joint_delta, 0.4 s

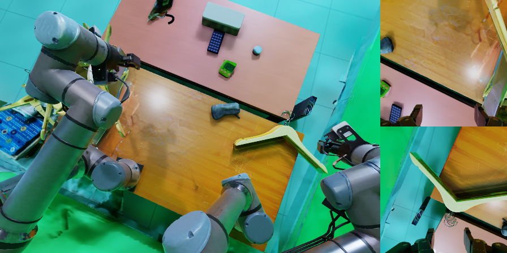R joints 41 -120 119 -101 -76 -66, 369 -429 328, 33 0 -94, -31 94 -11, 45. L joints 77 -115 111 -102 -93 -31, 404 334 367, 27 -12 -96, -29 94 -20, 74. Camera 152 16 1030, 17 6 -98, 31 -95 0

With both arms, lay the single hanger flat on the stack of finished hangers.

R519462450546532633499 L804548424480440896499
